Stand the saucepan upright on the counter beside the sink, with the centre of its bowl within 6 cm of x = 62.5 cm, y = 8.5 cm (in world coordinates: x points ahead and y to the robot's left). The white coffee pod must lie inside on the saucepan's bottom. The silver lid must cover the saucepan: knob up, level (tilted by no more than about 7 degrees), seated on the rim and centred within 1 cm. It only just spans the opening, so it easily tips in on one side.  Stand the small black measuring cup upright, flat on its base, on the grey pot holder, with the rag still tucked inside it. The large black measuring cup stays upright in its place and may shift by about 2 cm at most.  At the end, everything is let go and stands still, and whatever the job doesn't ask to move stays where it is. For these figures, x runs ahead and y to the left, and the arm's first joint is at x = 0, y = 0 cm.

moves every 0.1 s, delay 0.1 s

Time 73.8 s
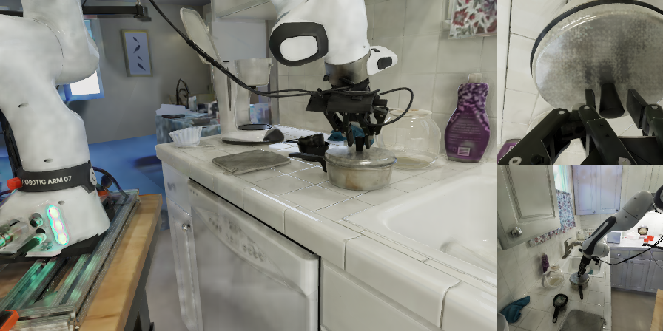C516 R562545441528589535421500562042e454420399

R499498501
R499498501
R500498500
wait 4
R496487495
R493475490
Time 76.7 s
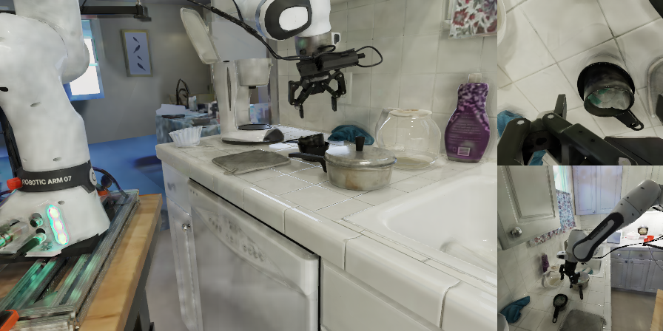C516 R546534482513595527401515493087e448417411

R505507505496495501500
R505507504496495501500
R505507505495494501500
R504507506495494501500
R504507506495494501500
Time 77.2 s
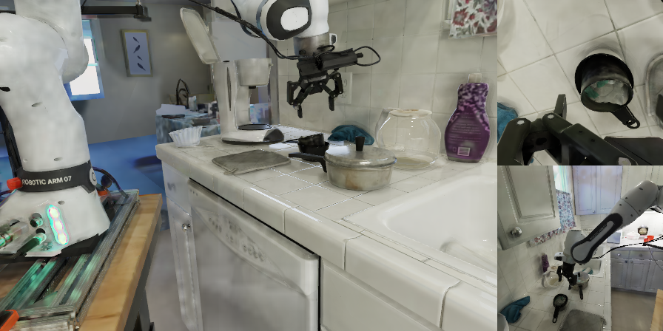C516 R545534485512596526402516487087e450418412

R505507503496496501500
R506507499496497501500
R507507496497498501500
R507506495497499501500
R507506496497499501500
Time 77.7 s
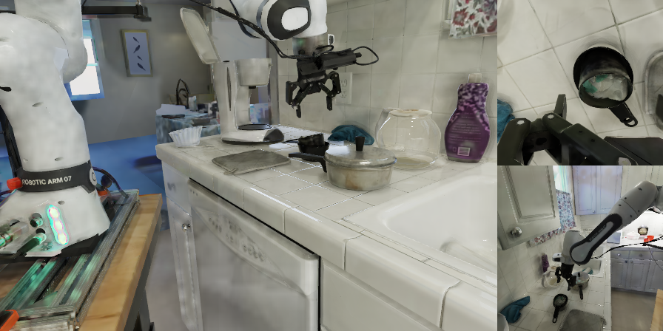C516 R545535487512596525403516484087e451419412

R507506496497499501500
R507506497
R505504499
R503503500
hold
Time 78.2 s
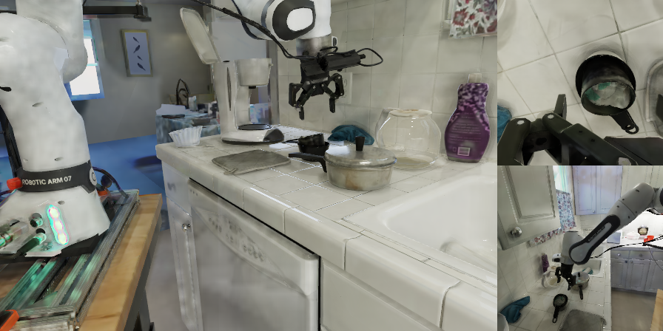C516 R547536486510597523403515482087e452420412

hold
R498498500
R498498500
R498498499
R499498498
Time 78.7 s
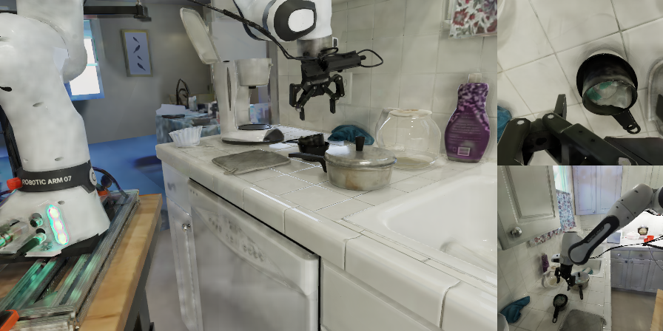C516 R547537487510597523403514483087e453420413

R499498498
R499498498
R499498498
R499498498
R499499498
R498499498
R498500498
R498501499
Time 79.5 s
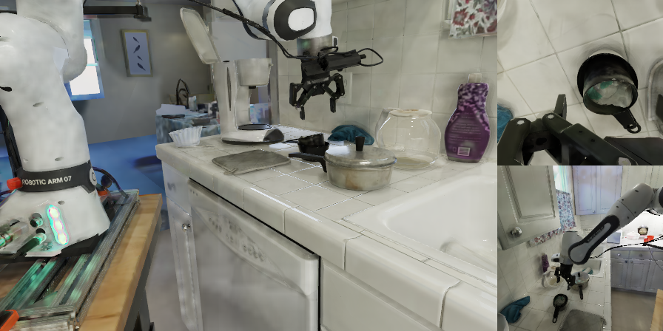C516 R547536486510597523403515483087e453420413

R498501499
R498501499
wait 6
R501510500499500500500
R500521499
R501533500498500500500
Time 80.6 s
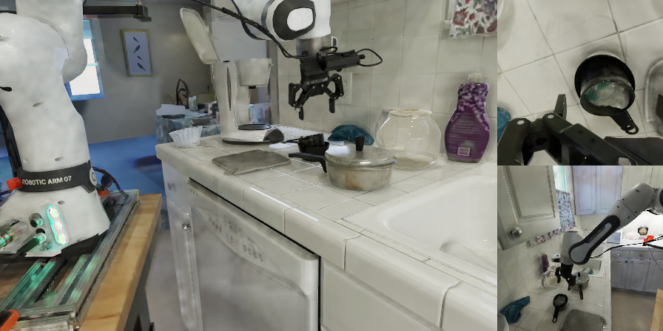C516 R546537485510597522402514483087e453421413

R502542503
R504545510
R505544515
R504535522
R503525526
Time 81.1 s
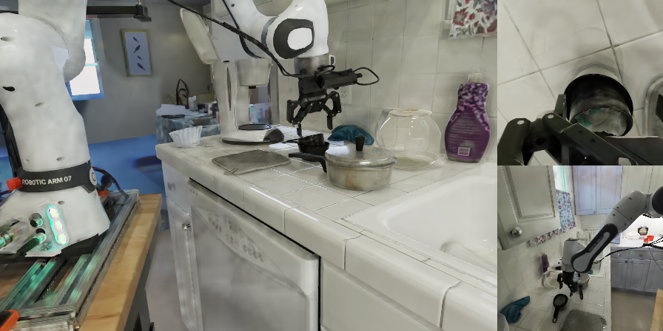C516 R544550485509598519402513482087e457424415

R505515524
R507509524
R508506522
R508507521
R508507519
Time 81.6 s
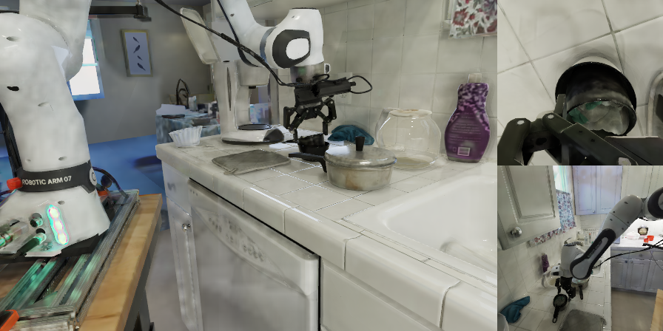C516 R543553491509598520402513482087e459426417

R508508518
R508509518
R507509518
R506509519
R506509517
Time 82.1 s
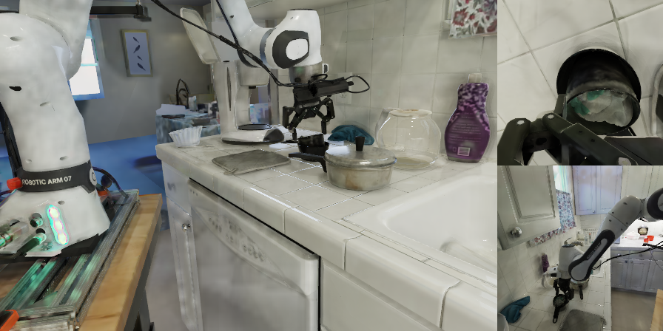C516 R543553494510598520402513483087e460427418

R506509514
R507509511
R507509509
R507509509
R507509509
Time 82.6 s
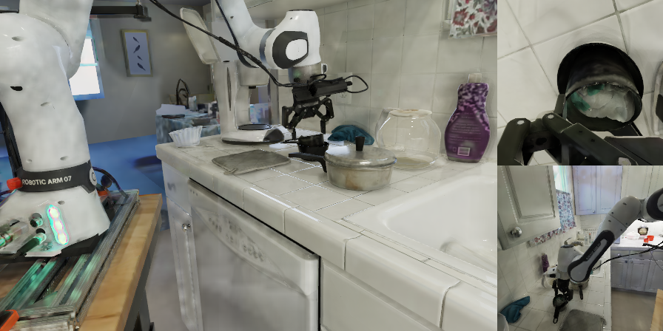C516 R543553496510598520402514483087e460427419

R506508509
R504507507
R503504504
R503500501
R502496499
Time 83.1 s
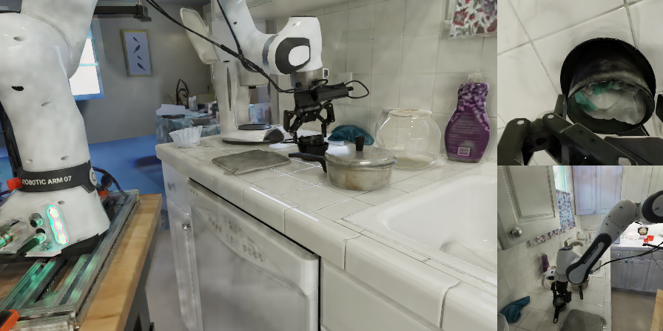C516 R544556498510597521402513482087e463430420

R501495498
R499496498
R498497498
R498497498
R498497498
R498497498
R498498498
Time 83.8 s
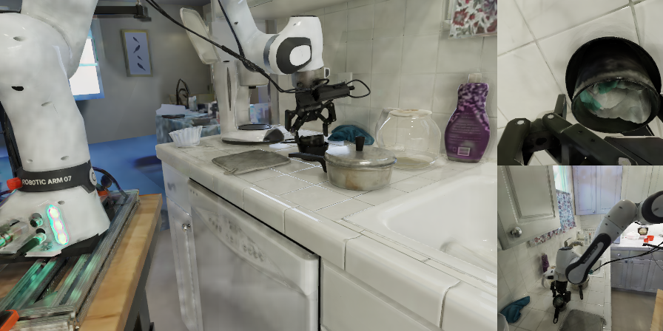C516 R545555498510597521403514483087e463430420

R497499497
R497500497
R496501497
R497501498
R498500498
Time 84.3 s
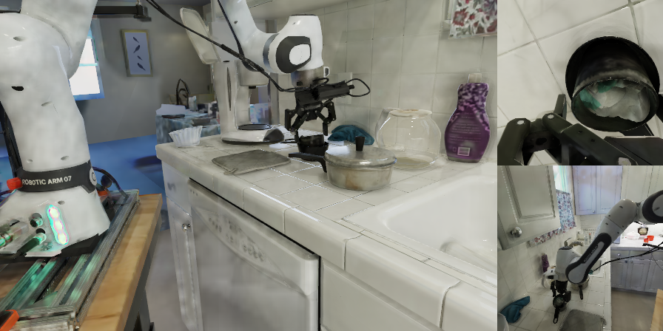C516 R545555498510597521403514482087e462430420

hold
hold
hold
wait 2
R500500500500500500460
R500500500500500500460
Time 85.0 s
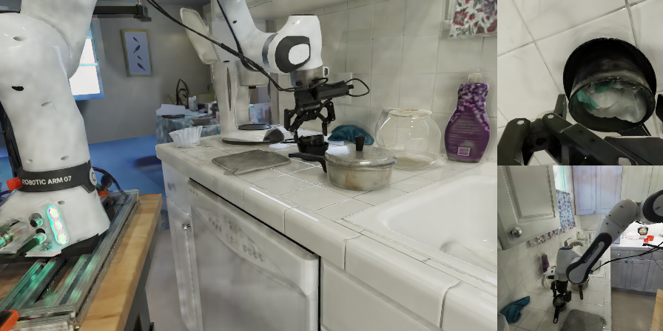C516 R544555498510597521403514482086e462429420

R500500500500500500460
R500501500500500500460
R500501500500500500460
R500501500500500500460
hold
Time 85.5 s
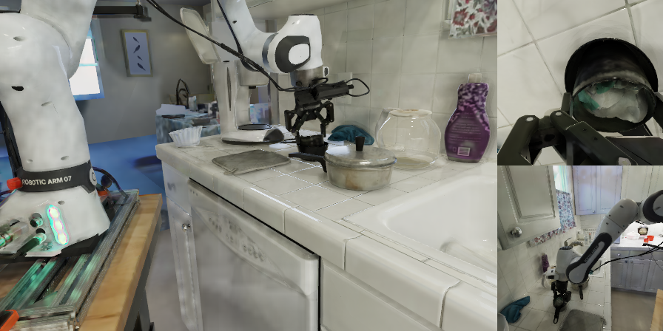C516 R544555498510597521403514482078e461428420

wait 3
R498490502
R496479504
R493458504
R489440504
R474445502502502503490
R461458499504503505490
R454475496505504506490
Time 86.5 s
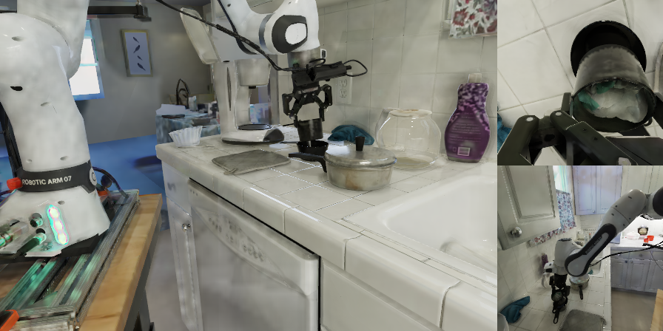C516 R541540499511597521402515484078e454423418

R449492494506503507490
R448500494507503507490
R449503495508503506490
R450504495509503505490
R451503495509503504490
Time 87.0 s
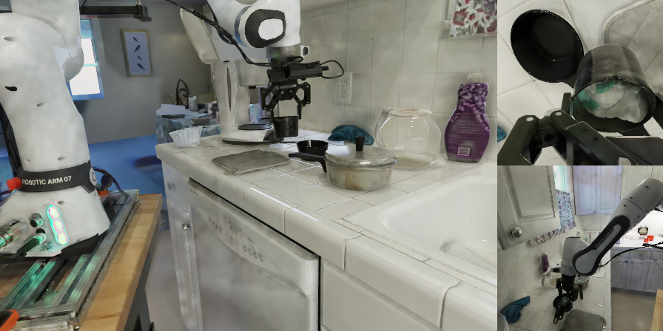C516 R524540498504596526401506490078e445417416

R452502495509503503490
R454505495508503503490
R458507496508503502490
R464507497507502501490
R477504498505501500490
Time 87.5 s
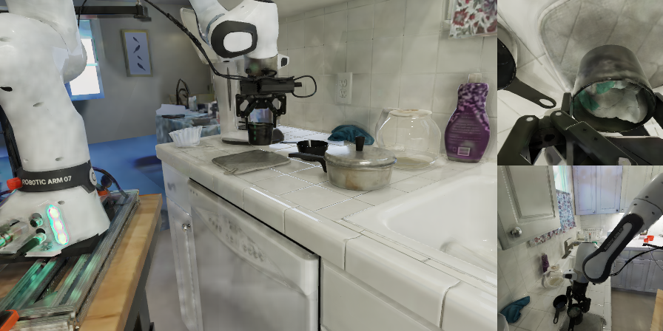C516 R505544497498594535400499496078e437413415

R488506499504500499490
R496508502504500498490
R499510504504500498490
R500511506504499499490
R501509508504499499490
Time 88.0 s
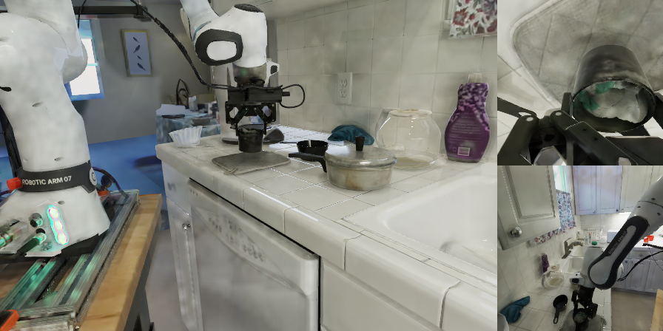C516 R499548495498593536400499498078e434412415

R503508510504499500490
R504508510504499499490
R504508511504499499490
R504509511504499499490
R504509511503499500490
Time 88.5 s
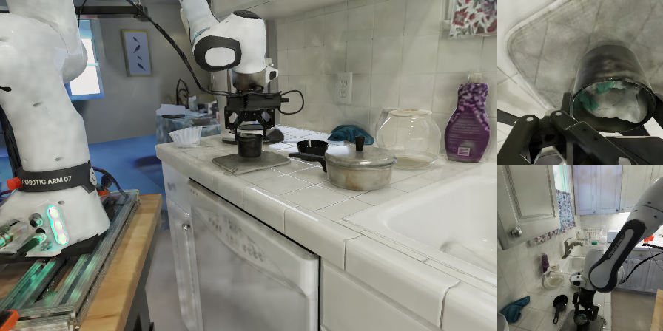C516 R499552494499593536400499498078e437413415

R504507511503499500490
R505504511503499499490
R505502511503499499490
R505501511503498499490
R505501511503498499490
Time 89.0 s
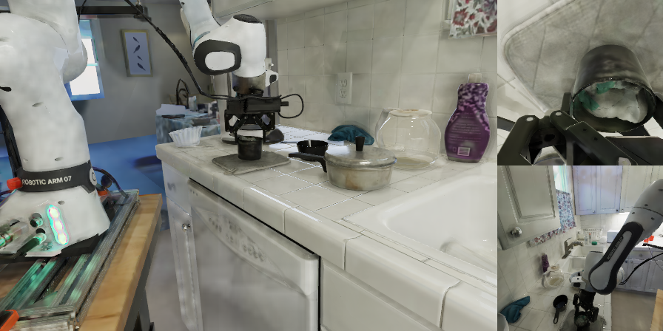C516 R498553494498593537400499498078e439414416

R505501511503498499490
R504500511503499499490
R503501509
R501501507
R500501504
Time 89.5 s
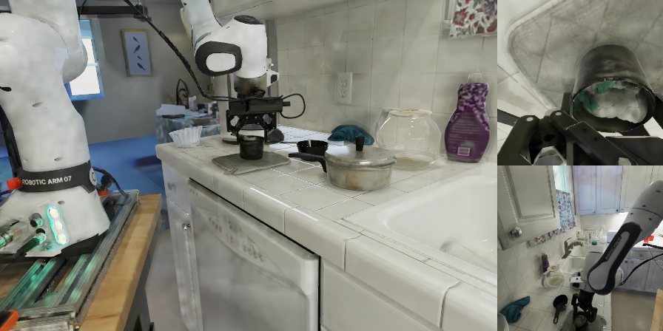C516 R500553496499592538400501497078e440414416

R499500502
hold
R498500499
R498500499
R498500499
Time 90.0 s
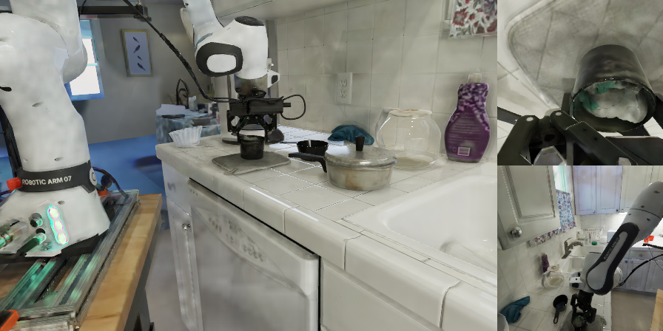C516 R500554497499592539400500497078e441415416

R499500498
R499500498
R499500498
R499500498
R499500498
R499500498
R499500498
R499500498
R499500498
R499500498
R499500498500500500514
R499500498500500500509
R499500498500500500509
R500499499500500500506
R503497501
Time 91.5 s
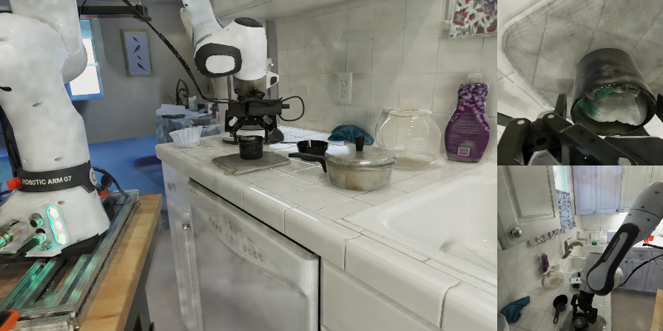C516 R499555497498592539400499497087e441415416

R504496502
R504496502
R504496502
R503496502
R502497501
R501499501
